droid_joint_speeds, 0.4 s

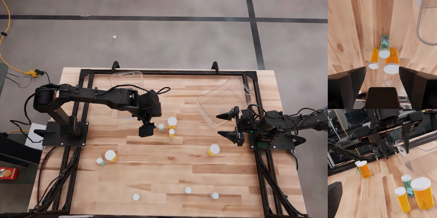R joints 9 0 0 -3 13 19, 0 -217 191, 7 100 -5, 94 -8 -32, 80. L joints 7 96 68 -36 6 3, 34 62 129, -4 -45 -89, 100 4 -7, 53. Camera -302 8 1034, 40 1 -92, 2 -100 0

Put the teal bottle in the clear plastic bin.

[0.00, 0.00, 0.00, 0.00, 0.00, 0.00, 0.00, -0.06, 0.48, 0.48, -0.42, -0.15, 0.08, 0.40]
